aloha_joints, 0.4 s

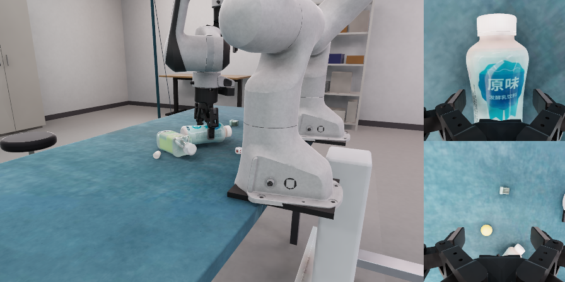R joints 1 -41 0 -154 -1 113 46, 325 -245 301, -1 -1 -100, -100 -1 1, 85. L joints -20 8 -19 -159 19 167 28, 280 2 32, 2 2 -100, -77 64 0, 85. Camera -152 842 276, 42 -87 -27, -90 -44 0
[-0.341, 0.142, -0.328, -2.783, 0.339, 2.907, 0.485, 1.00, 0.018, -0.716, 0.002, -2.695, -0.010, 1.969, 0.802, 1.00]

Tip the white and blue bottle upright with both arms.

[-0.341, 0.142, -0.328, -2.783, 0.339, 2.907, 0.485, 0.50, 0.018, -0.716, 0.002, -2.695, -0.010, 1.969, 0.802, 1.00]
